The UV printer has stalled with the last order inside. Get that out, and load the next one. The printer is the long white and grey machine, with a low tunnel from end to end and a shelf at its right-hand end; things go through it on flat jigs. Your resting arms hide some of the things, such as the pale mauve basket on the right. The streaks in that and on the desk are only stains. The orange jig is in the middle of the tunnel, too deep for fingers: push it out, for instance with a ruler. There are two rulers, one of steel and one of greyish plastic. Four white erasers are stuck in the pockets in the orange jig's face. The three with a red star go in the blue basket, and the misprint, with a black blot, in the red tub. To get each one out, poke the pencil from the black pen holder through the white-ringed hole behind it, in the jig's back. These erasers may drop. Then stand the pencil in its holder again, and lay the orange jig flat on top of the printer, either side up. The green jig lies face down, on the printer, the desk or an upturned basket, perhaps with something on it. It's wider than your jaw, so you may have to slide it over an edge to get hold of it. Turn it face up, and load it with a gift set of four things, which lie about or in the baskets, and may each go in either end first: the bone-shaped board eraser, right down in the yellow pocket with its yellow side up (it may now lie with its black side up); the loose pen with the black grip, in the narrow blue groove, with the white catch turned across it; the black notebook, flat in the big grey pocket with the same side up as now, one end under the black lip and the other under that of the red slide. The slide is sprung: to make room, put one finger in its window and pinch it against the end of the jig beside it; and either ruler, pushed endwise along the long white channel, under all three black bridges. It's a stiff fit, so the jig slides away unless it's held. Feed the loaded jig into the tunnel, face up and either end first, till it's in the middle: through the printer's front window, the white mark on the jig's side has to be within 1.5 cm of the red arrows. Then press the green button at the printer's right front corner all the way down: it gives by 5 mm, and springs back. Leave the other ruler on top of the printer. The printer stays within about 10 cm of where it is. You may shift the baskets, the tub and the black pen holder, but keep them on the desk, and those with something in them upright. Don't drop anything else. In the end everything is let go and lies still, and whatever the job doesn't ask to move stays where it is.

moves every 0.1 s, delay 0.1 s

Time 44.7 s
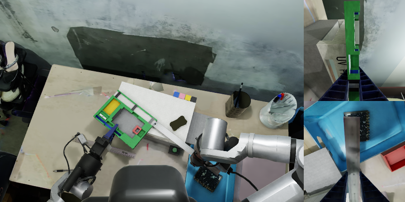C569 R551768295508600496437502422025e604667274 L467769330548499588500400499018e399739220

R497502502
R495501504
R494500505
R494500504
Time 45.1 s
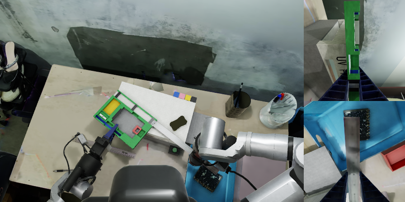C569 R550769296508600496437502422025e603667276 L467769330548499588500400499018e399739220

R494500505
R494499505
R493499506
R493499506
